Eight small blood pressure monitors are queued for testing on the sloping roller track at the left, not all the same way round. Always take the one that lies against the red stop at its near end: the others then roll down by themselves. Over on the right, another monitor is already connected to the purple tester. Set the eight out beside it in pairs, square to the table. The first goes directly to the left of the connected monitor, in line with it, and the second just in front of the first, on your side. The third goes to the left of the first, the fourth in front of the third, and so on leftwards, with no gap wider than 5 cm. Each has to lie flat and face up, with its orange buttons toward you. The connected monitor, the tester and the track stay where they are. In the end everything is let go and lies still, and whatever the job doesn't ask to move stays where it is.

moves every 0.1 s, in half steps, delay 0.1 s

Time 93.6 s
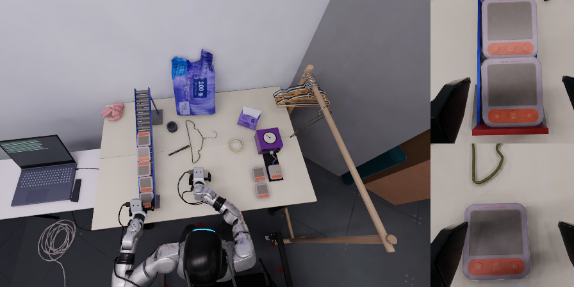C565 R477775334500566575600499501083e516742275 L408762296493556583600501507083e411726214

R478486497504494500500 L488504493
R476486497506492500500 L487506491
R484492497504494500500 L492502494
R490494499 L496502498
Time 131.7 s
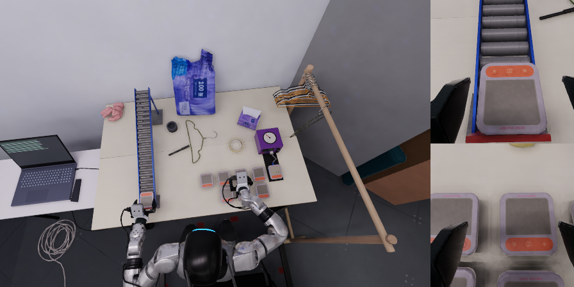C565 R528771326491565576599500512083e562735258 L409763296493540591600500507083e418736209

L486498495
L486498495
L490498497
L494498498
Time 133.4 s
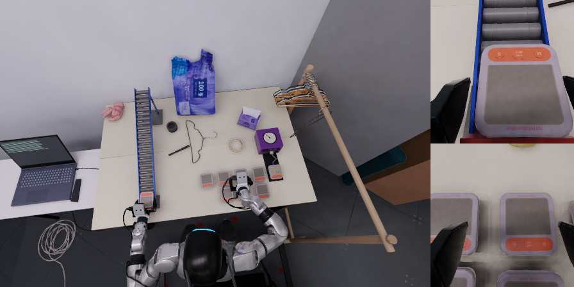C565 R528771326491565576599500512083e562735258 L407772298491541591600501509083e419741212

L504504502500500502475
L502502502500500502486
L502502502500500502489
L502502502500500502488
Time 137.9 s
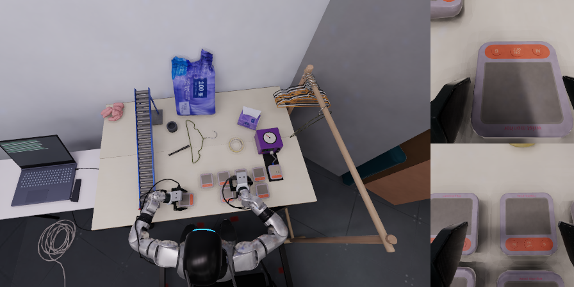C565 R528771326491565576599500512083e562735258 L458784298576565503504499400083e414741252

L498496504
hold
hold
hold
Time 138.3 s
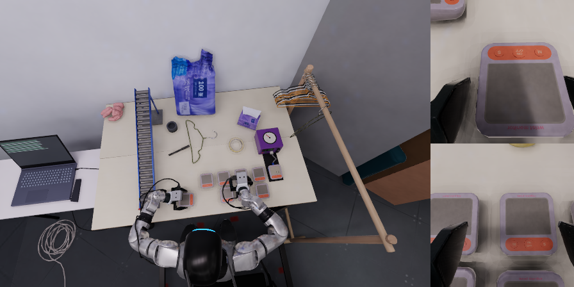C565 R528771326491565576599500512083e562735258 L458783299576565503504500400083e414740252

hold
R482500495 L500490502
R463502488 L500482506
R418504470 L499464512
R382504458 L497452516
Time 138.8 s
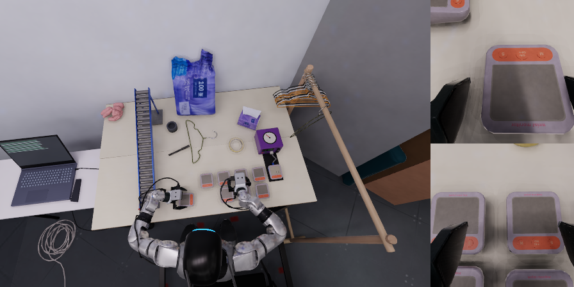C565 R524771325492565576599499511083e560737259 L458781300576565504504500400083e414739253

R363500451502480502500 L479450519498496500500
R369500451502464500500 L465456520498492500500
R387502456502440496500 L435464522498476498500
R396504460500422496500 L413468525500462498500
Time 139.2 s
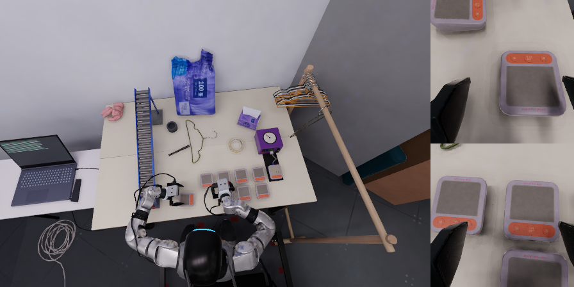C565 R498771316476564573595501530083e552742265 L452772304575566507510500400083e411734253

R404508459500414496500 L397470526500450498500
R406512457498412498500 L393468528502446498500
R408512457498414498500 L389468530502444498500
R408512459500412498500 L387470530502442498500
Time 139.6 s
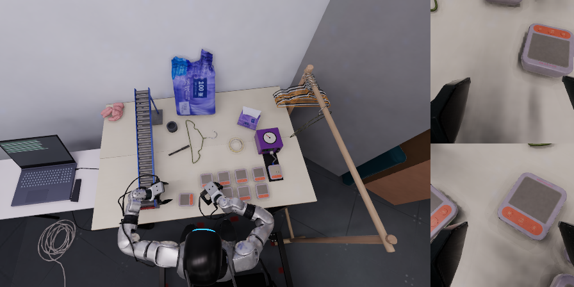C565 R483771311446563555572501570083e549738270 L435768307570566526536499407083e408729248

R410512457500412496500 L399474525502454498500
R414512461500414496500 L411478521500464500500
R408510459500420498500 L437486513500480500500
R406512461500426498500 L454490506500490500500
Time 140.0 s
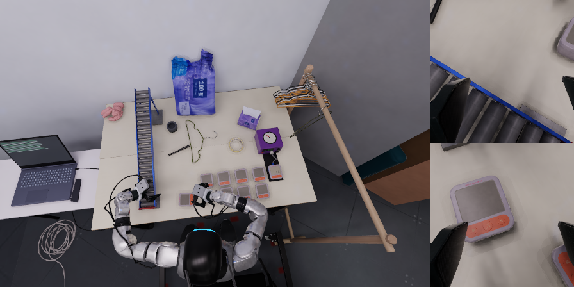C565 R466772304425564520526500597083e541734277 L419764311562565544558500419083e407726247

R422510468500452498500 L474498501
R445508481502478498500 L486508497
R474506491502494498500 L494512494
R486500497 L496508494
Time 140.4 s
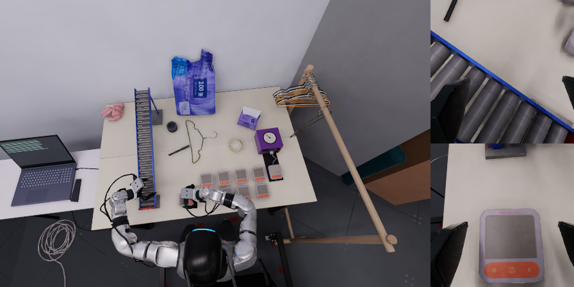C565 R453774298423564498499501600083e529732281 L415762312561564547561500421083e407726248

R494498500 L498508496
R494496498 L498508496
R494496498 L498506496
R496498498 L498504496
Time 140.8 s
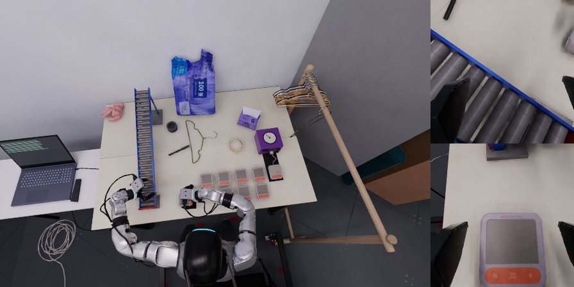C565 R453773298423564499498500600083e528732281 L415763312561565547561500421083e407726248

L500504498
hold
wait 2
R496516500
R494532502
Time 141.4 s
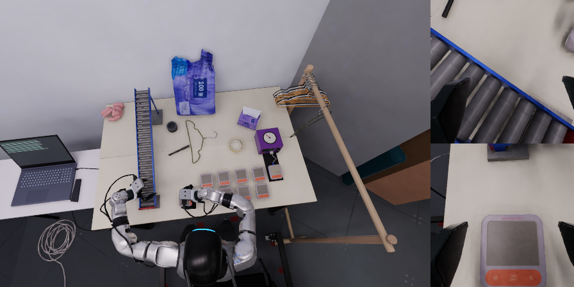C565 R452774298424565498498500600083e528733281 L415763312560565546561500421083e407726248

R496544502
R500550500
R502540500
R502530500
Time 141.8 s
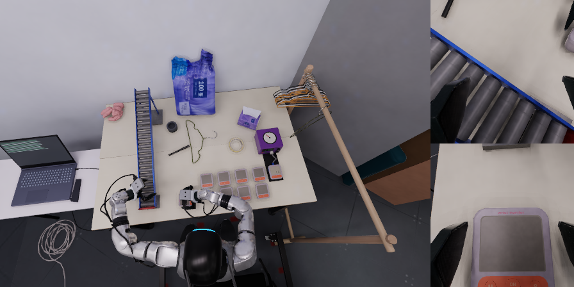C565 R451781299424565499499500600083e526736280 L415763312560565546561500421083e407726248

R502518498
R502516496
R500510496498498500475
R500508494498498500475
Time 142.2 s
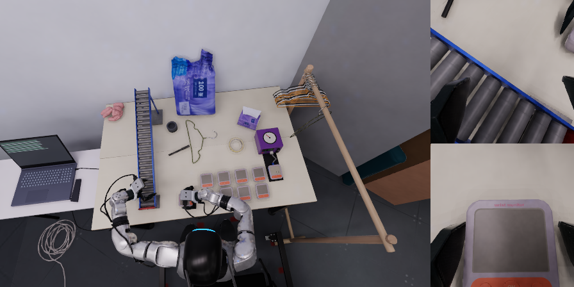C565 R451784299424564499498499600072e525737279 L415763312560565546561500421083e407726248

R502506496498500500486
R502506498498500500489
R502506496498500500489
R502506496500500500489
